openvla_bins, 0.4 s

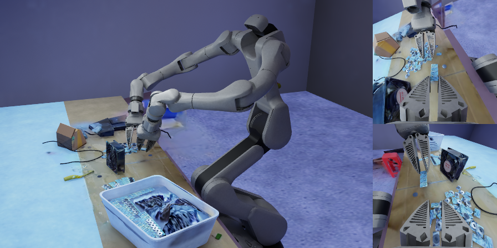R -260 111 2005, 1 91 -42, -100 -3 -8, 38. L -200 113 1879, -26 59 76, 97 19 18, 26. Camera 823, 0 -94 -34

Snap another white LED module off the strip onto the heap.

149 117 111 97 113 140 99 128 128 128 128 128 128 0
